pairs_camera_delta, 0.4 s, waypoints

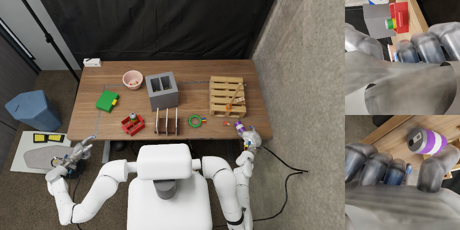R 492 110 1397, -25 -26 93, -94 28 -18, 73, tips -55 -129 219, -60 -220 220, -19 -163 137, 2 -167 131, 22 -172 125. L -498 180 1289, 96 -28 6, -16 -35 92, 91, tips -54 115 214, -58 225 215, -11 152 136, 10 155 132, 31 158 127. Camera 1350, -1 -46 -89

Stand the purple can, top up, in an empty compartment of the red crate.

R: position x=-3 y=+3 z=+33 rotation rx=-0.2 ry=-0.9 rz=-1.1 grip=+2 index index_x=+0 index_y=+0 index_z=+0 ring ring_x=+0 ring_y=+0 ring_z=+0 | L: position x=+0 y=+0 z=+0 grip=+1 thumb thumb_x=+0 thumb_y=+0 thumb_z=+0 index index_x=+0 index_y=-1 index_z=+0
